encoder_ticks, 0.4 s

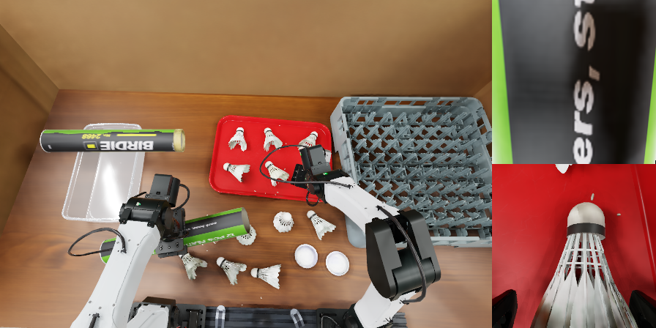R joints 17 111 66 -21 14 29, 416 -158 35, 43 -10 -90, -25 -97 -1, 75. L joints -2 75 54 -69 3 -104, 200 228 123, -1 -5 -100, 98 19 -2, 67. Camera 75 54 891, 41 0 -91, 3 -100 1
2243,3313,2796,1811,2203,2376,75,2022,2899,2658,1262,2079,867,67

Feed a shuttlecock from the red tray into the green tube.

2239,3317,2786,1810,2207,2374,74,2022,2899,2658,1262,2079,867,26
